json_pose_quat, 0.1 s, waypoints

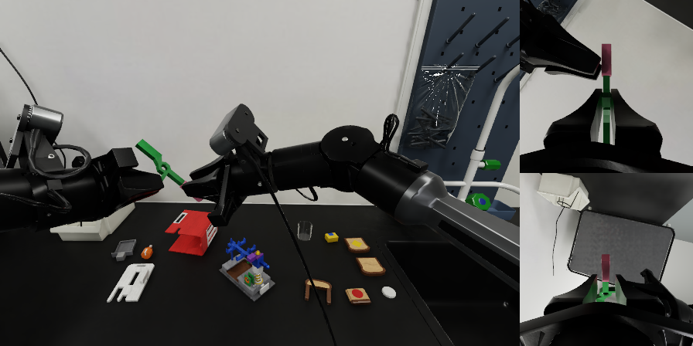R 339 82 369, 25 93 -27, -95 18 -26, 22. L 309 136 382, 82 -55 -19, 32 71 -63, 8. Camera -1 -16 531, 92 0 -39, 0 -100 0
{"right": {"position": [0.339, 0.082, 0.369], "rotation": [0.525, -0.567, 0.560, 0.297], "gripper": 0.022}, "left": {"position": [0.309, 0.136, 0.382], "rotation": [0.508, -0.042, 0.772, -0.381], "gripper": 0.008}}

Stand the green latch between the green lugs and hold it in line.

{"right": {"position": [0.332, 0.046, 0.378], "rotation": [0.527, -0.570, 0.556, 0.297], "gripper": 0.041}, "left": {"gripper": 0.000}}
